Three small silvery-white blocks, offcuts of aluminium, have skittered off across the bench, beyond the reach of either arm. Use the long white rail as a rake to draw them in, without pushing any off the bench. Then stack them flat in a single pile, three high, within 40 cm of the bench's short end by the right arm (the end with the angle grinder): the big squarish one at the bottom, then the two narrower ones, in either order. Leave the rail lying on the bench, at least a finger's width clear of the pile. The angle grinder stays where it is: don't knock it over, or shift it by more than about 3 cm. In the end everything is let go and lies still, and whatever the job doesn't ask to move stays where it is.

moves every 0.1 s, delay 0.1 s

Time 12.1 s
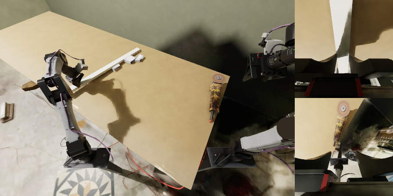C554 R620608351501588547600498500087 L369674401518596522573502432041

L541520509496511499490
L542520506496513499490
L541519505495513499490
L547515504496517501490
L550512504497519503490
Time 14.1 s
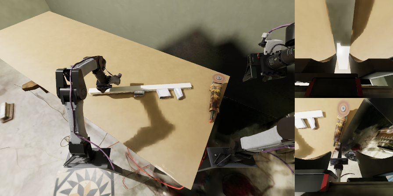C554 R620608351501588547600498500087 L418678388512599500503500400041

L492507469499526508490
L488508468499525509490
L484507468499524509490
L481507472499522508490
L481507477498519507490
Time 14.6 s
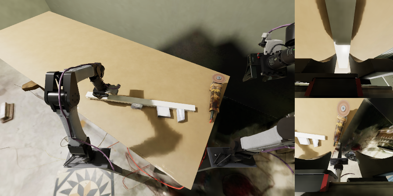C554 R620608351501588547600498500087 L415678376507600500483501401041

L481508482498516507490
L483509486498513506490
L485509488498512506490
L486509490498511506490
L487509492498510505490
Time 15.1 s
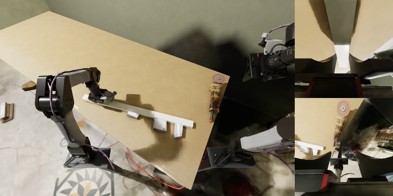C554 R620608351501588547600498500087 L410678368504600500472501404041

L488508493498510505490
L488508494498509505490
L489508493498509505490
L490508494498509505490
L491507496498508505490
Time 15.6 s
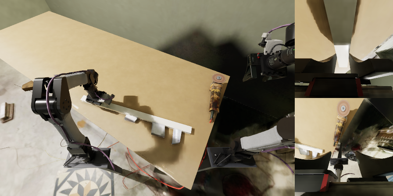C554 R620608351501588547600498500087 L408679365503600500468501405041

L493507498498508505490
L494507499498507505490
L494507499497506505490
L494507499497506505490
L494507499497506505490
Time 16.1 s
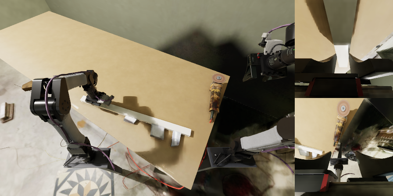C554 R620608351501588547600498500087 L407679365502600500467501406041

L495507499498506504490
L496507499498504503490
L497507498497503502490
L499506498
L500505499
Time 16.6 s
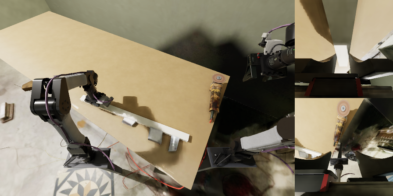C554 R620608351501588547600498500087 L406679365499600500462499408041

L501503500
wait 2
L501499502
L501499502
L501499502
L501498502
L501499502
L501499502
L501499502
L504498512501498499490
L508498521501496499490
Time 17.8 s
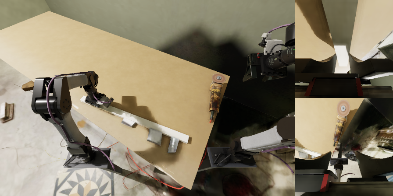C554 R620608351501588547600498500087 L405681365498600498461497408041

L510498527501494499490
L512498526501493499490
L512498526501491499490
L512498525501490499490
L509500516501491499490
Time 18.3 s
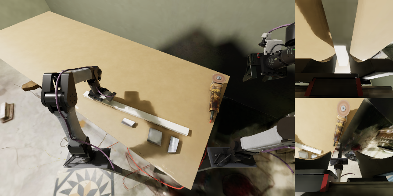C554 R620608351501588547600498500087 L408680378497600499462498407041

L506501506500492498490
L504501499500494498490
L503501499500494498490
L503501499500495498490
L503502499500495498490
L503501499500495498536
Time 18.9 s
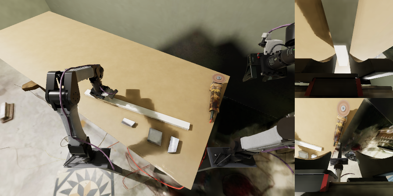C554 R620608351501588547600498500087 L409681379497600499465498406041

L503501499500495499536
L503500499500496499524
L503500499
L503492499
L503484499
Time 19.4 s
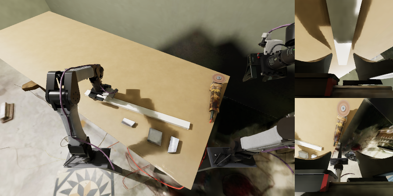C554 R620608351501588547600498500087 L409680379497600499469498405076

L503469500
L503456502
L503463505504501499500
L503474506506501499500
L503483502504501499500
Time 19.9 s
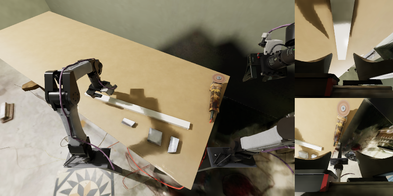C554 R620608351501588547600498500087 L409672379497600495470494405076

L503486501503501499500
L503486501504501499500
L503487502504501499500
L503488501503501499500
L502493500
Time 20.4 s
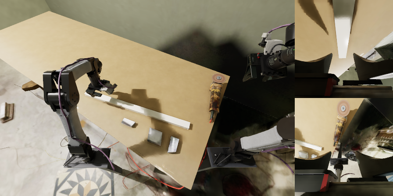C554 R620608351501588547600498500087 L409669379497600498469497405076

L502498500
hold
hold
L510491492
L518482483500501499500
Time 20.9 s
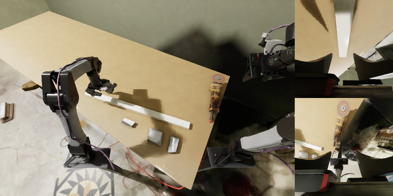C554 R620608351501588547600498500087 L410668379497600498469497405076

L532479471501502499492
L540485460500501499492
L545495451497500499493
L545502449496499499500
L543505449496498500500
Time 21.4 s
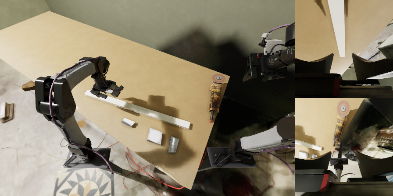C554 R620608351501588547600498500087 L428658366499600502461501408067

L542506449496497500500
L542511450497496500500
L542516450497496501500
L541522450496495501500
L540525452497495501500
